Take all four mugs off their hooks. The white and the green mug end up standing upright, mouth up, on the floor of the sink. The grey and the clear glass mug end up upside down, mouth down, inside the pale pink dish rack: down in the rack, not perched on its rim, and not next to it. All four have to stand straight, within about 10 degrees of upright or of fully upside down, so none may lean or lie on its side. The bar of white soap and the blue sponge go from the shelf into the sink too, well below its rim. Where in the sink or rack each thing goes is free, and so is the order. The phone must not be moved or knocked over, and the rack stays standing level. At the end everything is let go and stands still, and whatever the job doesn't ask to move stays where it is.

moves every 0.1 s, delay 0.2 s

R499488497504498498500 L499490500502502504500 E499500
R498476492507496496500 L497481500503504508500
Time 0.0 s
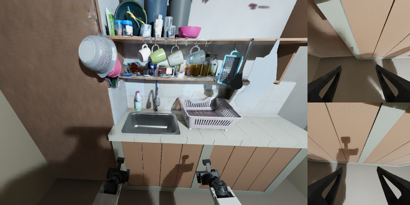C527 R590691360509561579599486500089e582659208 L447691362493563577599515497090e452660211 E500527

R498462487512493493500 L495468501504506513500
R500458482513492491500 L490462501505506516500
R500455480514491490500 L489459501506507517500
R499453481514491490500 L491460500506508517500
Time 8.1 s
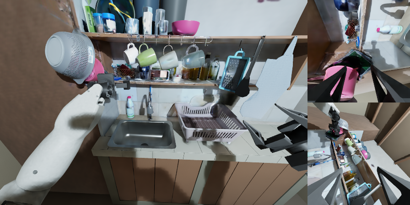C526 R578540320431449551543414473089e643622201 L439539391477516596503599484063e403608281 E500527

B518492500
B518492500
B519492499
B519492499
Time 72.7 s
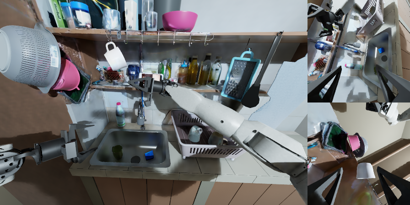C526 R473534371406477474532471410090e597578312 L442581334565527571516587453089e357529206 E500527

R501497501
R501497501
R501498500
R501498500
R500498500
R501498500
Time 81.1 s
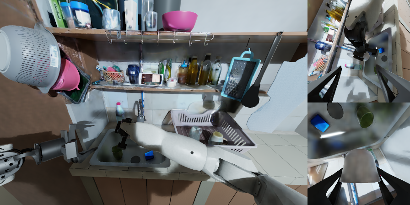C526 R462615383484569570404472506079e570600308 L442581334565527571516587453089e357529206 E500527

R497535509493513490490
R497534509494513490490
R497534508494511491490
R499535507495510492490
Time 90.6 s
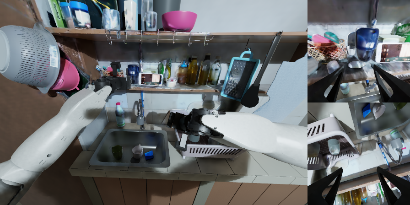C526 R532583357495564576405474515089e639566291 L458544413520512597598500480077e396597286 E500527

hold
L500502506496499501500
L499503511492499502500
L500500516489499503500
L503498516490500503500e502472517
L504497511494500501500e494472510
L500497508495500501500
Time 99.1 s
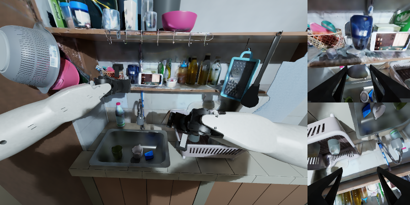C526 R532583357495564576405474515089e639566291 L461549401516528595599501483058e378568280 E500527

L507541483490503503490
L506535483491503503490
L506535482491503503490
L506536482491503503490
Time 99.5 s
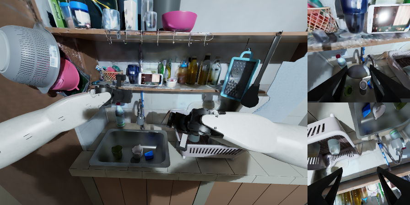C526 R532583357495564576405474515089e639566291 L464563395519540590598502479058e376572276 E500527

L506538482491503503490
L506537482491503503490
L506537482491503503490
L506536482491503503490
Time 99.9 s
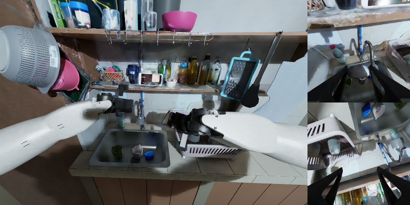C526 R532583357495564576405474515089e639566291 L466575388520550584597503475058e375573274 E500527

L506537482491503503490
L506537482491503503490e498497497
L506537482491503504490e498496498
L506533482491503504490
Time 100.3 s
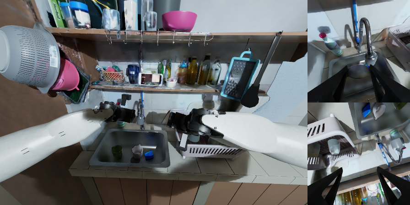C526 R532583357495564576405474515089e639566291 L468590382521560577596504471058e374575272 E500527

L506523485493503503490
L507529484492503502490
L508536483491503502490
L510539484491503503490e503499505
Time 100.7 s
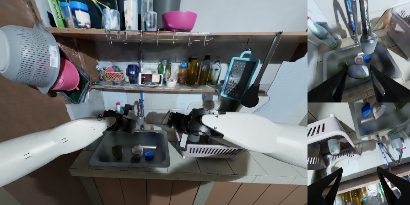C526 R532583357495564576405474515089e639566291 L469602376521570569594504467058e373575271 E500527

L513539486491503503490e505498508
L515533491492503502490
L515523499495503502490
L516531499494503502490
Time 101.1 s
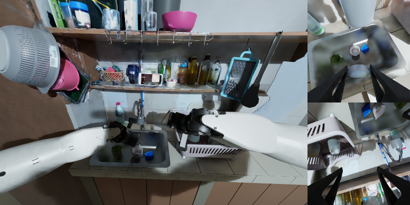C526 R532583357495564576405474515089e639566291 L473620368521579557593502463058e374576272 E500527

L518537497493503502490e514502517
L520537500494503502490e516501520
L521532504495503502490
L523521512497502501490
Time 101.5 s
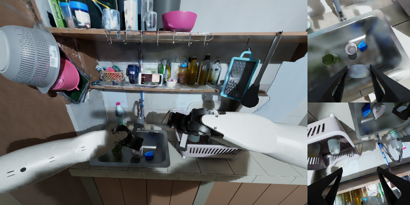C526 R532583357495564576405474515089e639566291 L477632367520584550592502460058e379579278 E500527

L523525511497502501490
L524530509496502501490e523503523
L524532509496502501490e524503523
L524530511496502502490
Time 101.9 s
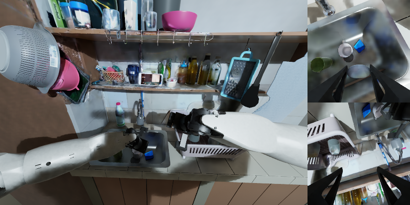C526 R532583357495564576405474515089e639566291 L485641372520587546591502458058e386581285 E500527

L526521515
L525527512497501501490
L524531509496502501490
L519538503496502501490
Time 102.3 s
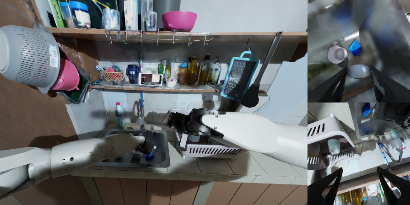C526 R532583357495564576405474515089e639566291 L493652377519589542590502457058e395584292 E500527

L515539499497502501490
L509539496
L505536495
L503526495e507518495
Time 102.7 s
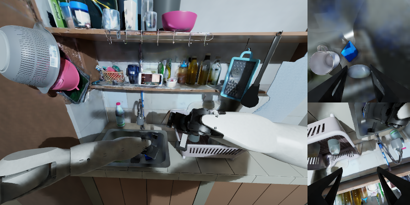C526 R532583357495564576405474515089e639566291 L499665379519590539589501455058e403589296 E500527

L504521497e507517496
L505520499
L505519498
L505514500
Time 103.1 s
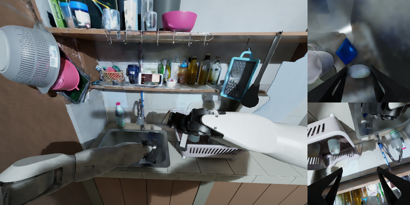C526 R532583357495564576405474515089e639566291 L499675379519590538589501455058e406595295 E500527

L504510501
L504509501
L504510500
L504510500e506510498
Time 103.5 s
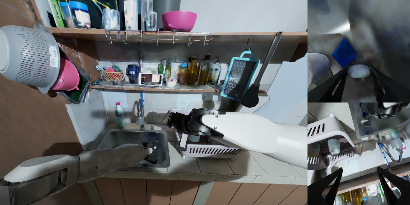C526 R532583357495564576405474515089e639566291 L500678380519590538589501455058e408597296 E500527

L504510500e506510498
L503510497
L503507496499500500514
L502502498500500500513
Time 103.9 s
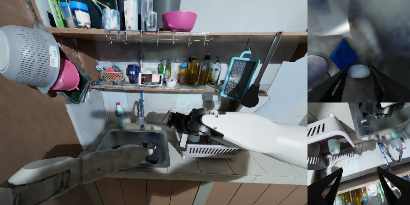C526 R532583357495564576405474515089e639566291 L501681381519590539589501455058e410599295 E500527

L502502498499500500510
L502502498
L502502498
L502501499
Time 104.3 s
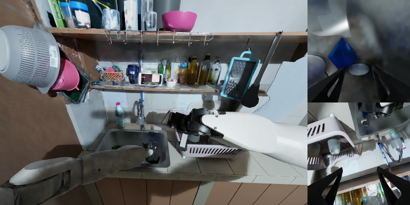C526 R532583357495564576405474515089e639566291 L501682381519590538589501455069e410599295 E500527

hold
hold
hold
hold
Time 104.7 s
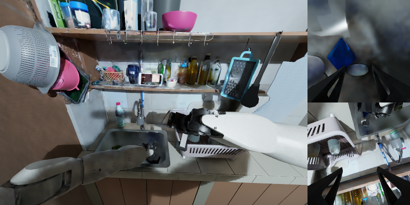C526 R532583357495564576405474515089e639566291 L502682381519590538589500455069e410599295 E500527

L497488496
L495477492501501501500
L495463492
L491456497
L492445504
L494440507
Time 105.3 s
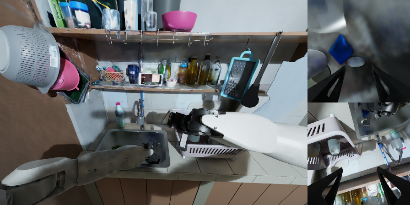C526 R532583357495564576405474515089e639566291 L501675376518591537589501454069e407597294 E500527

L494440500
L493441493e480462501
L492445487e479459500
L490443488e479458499
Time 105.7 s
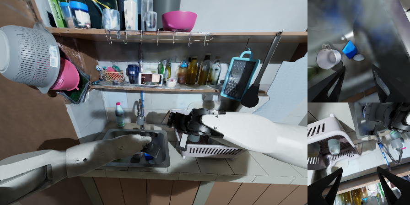C526 R532583357495564576405474515089e639566291 L499654376518591538589501454069e401588295 E500527

L492445494
L493454497
L495469495
L496482492e492475499
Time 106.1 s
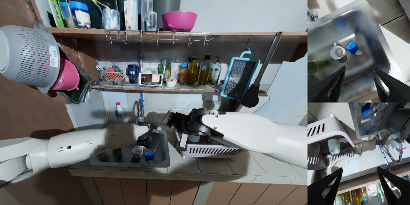C526 R532583357495564576405474515089e639566291 L497634372518590539589501455069e395575295 E500527

L497491497e495479501
L498491501
L500487505
L500495502
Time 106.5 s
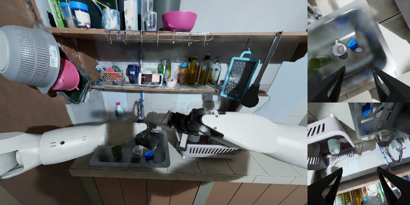C526 R532583357495564576405474515089e639566291 L495631368517591537589502454069e393570295 E500527

L499498501
hold
hold
hold
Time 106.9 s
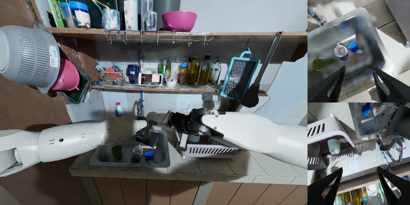C526 R532583357495564576405474515089e639566291 L496628370518591538589502454069e393568295 E500527

hold
hold
hold
hold
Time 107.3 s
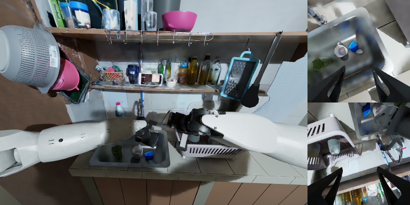C526 R532583357495564576405474515089e639566291 L495628370518591538589501455069e392568295 E500527

hold
hold
hold
hold
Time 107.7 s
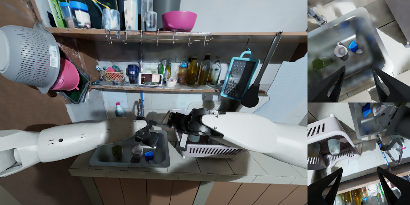C526 R532583357495564576405474515089e639566291 L495628370518591538589501455069e392568295 E500527

hold
hold
hold
hold
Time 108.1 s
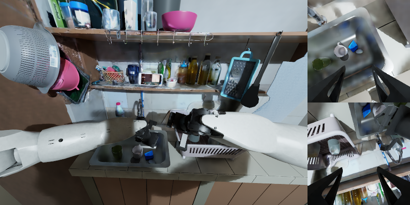C526 R532583357495564576405474515089e639566291 L495628370518591538589501455069e392568295 E500527

done
